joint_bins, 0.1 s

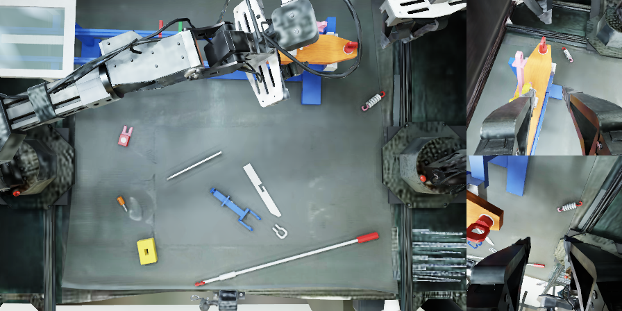R joints -66 -8 11 12 95 11, 230 -307 225, -22 13 -97, 24 -95 -18, 35. L joints 18 19 -24 -3 41 3, 185 -120 285, 21 -76 -62, -96 -26 0, 30. Camera 10 -13 839, 2 0 -100, 0 -100 0

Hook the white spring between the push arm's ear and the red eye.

125 128 131 130 127 112 146 128 128 128 128 128 128 127
